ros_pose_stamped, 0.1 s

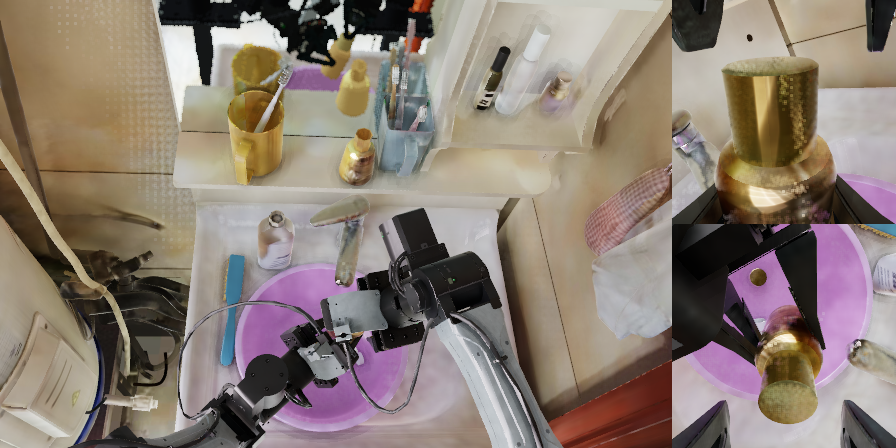R 304 -99 249, 18 29 -94, 94 24 25, 56. L 319 -73 178, 67 -74 -7, -70 -60 -38, 46. Camera -8 28 1058, 50 -9 -86, -3 -100 9
right_pose: {position: {x: 0.3044, y: -0.0993, z: 0.2490}, orientation: {x: -0.593, y: -0.786, z: -0.174, w: 0.018}}
right_gripper: {position: 0.0561}
left_pose: {position: {x: 0.3193, y: -0.0732, z: 0.1775}, orientation: {x: 0.598, y: -0.420, z: 0.666, w: 0.149}}
left_gripper: {position: 0.0456}

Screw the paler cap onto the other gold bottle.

right_pose: {position: {x: 0.3076, y: -0.0980, z: 0.2454}, orientation: {x: -0.592, y: -0.785, z: -0.181, w: 0.014}}
right_gripper: {position: 0.0562}
left_pose: {position: {x: 0.3195, y: -0.0730, z: 0.1775}, orientation: {x: 0.599, y: -0.420, z: 0.666, w: 0.149}}
left_gripper: {position: 0.0336}
